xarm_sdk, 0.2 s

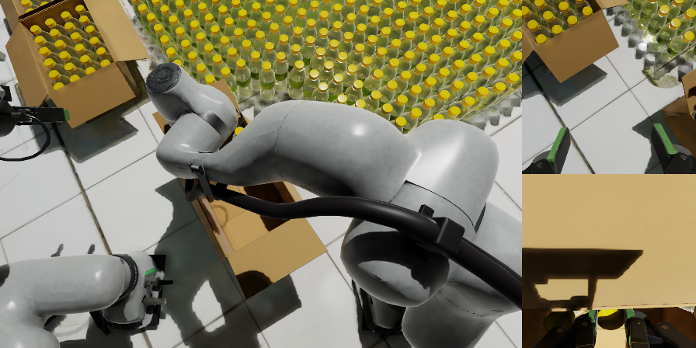R 369 149 167, 1 0 -100, 50 -87 0, 30. L 349 446 403, 48 1 -88, 1 -100 0, 91. Camera 59 -45 929, 28 4 -96, 1 -100 -4
right.set_servo_cartesian([369.1, 149.4, 166.7, 179.8, -0.4, 29.8])
right.set_gripper_position(278)
left.set_servo_cartesian([348.7, 445.6, 402.7, -179.9, -28.9, 0.6])
left.set_gripper_position(850)

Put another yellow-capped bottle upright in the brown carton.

right.set_servo_cartesian([367.1, 149.1, 163.7, 179.8, 0.0, 29.8])
right.set_gripper_position(0)
